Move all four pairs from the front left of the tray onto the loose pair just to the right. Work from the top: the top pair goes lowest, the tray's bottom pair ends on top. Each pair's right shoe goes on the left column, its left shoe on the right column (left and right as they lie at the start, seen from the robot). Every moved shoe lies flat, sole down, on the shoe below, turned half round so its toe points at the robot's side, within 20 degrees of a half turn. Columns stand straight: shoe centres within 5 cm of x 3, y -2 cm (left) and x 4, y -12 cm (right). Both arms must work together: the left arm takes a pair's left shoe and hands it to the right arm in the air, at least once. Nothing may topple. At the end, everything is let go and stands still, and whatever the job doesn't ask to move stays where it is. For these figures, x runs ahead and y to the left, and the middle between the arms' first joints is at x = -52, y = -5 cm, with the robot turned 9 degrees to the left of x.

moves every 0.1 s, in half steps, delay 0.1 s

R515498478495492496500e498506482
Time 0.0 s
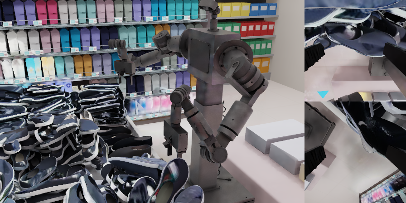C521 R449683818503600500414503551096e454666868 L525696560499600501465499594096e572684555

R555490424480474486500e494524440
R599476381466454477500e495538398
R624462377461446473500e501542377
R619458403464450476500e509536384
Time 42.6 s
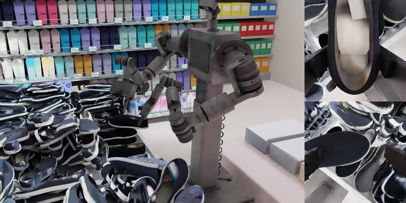C521 R447685688476588459413499550091e482674774 L480699672458589516535500594056e530658587

R517502506500466500500 L475500506500534500490
R516502508500466500500 L475498506500534500490
R514502507500466500500 L476498506499534502490
R512500507500468500500 L478500507501532503490e499492485
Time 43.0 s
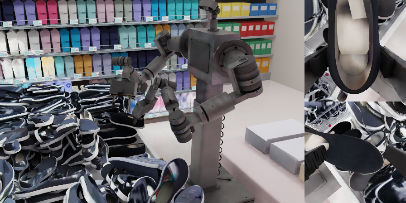C521 R451686689488588454403499524091e479675778 L474699674463589527559500581056e529654582

R507500505500482500500 L487500501500518500490e502500494
R507498505500482500500 L487498501500516500490
R511498504500474500500e500498500 L485496507502524501490
R508498503500480500500e503498497 L486496503500520500490
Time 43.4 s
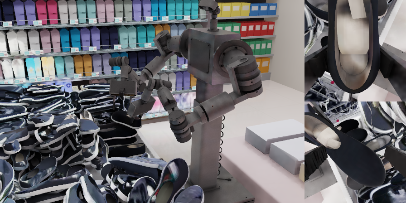C521 R453685690496588453400499506091e477674779 L471699675468589533572500569056e528652580

R512492502500476500500 L483492505500524500490
R513486505500466500500 L480486508502534501490
R512486507498466499500 L479484505501534503490
R512486507498466499500 L481484506499534502490
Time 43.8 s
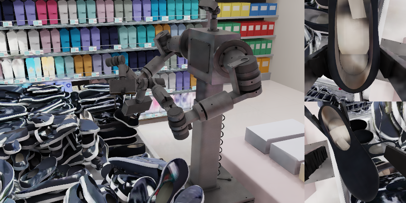C521 R456683691506588453401499486091e475672779 L468697676475589540585500553056e527648579

R513486505500470500500 L480484508500530500490
R511486504500476500500 L478484507502524501490
R506492502500488500500 L488490504502512501490
Re507500492 L497496501
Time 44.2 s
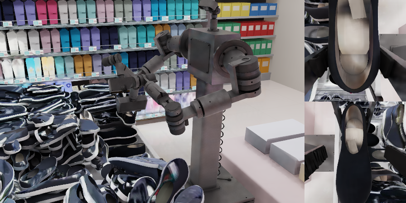C521 R459680692516588455406499466091e472669778 L464694678484588544594500534055e524643581

Re509502493
hold
hold
hold
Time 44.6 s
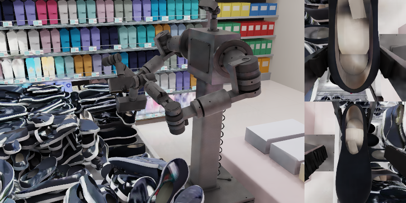C521 R459680692516588455406499466091e473669777 L464694678484588544594500534056e524643581

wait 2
R501510496
R503522492
R505524493
R505524493
R505524493
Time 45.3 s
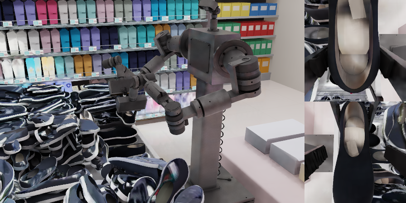C521 R460685690516588455406499466091e475671778 L464694678484588544594500534056e524643581

R505524493502500501500
R505524491e520508492
R505522491e520510492
R507522492
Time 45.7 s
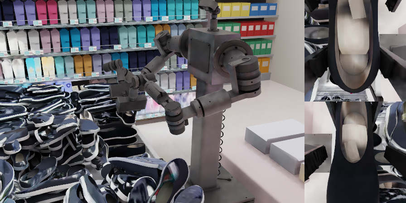C521 R460690689515588455406499466091e477673778 L464694678484588544594500534056e524643581

R505524493
R504516495502500501460
R503506499502500501460
R500500500500502500460
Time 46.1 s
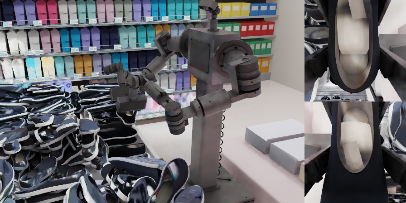C521 R461694687515588456406499466061e479674778 L464694678484588544594500534056e524643581

R500500500500500500460
R500500500500500500460
R500500500500500500460
R500500500500500500460 L501500498500500500540
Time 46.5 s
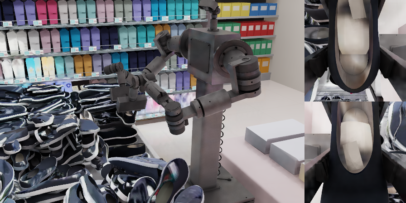C521 R461694687515588456406499466053e479675778 L464694678484588544594500534056e524643581

L501500496500500500540
R498500506 L505500487500500500526
R495500513 L508502479
R494500515 L509502476
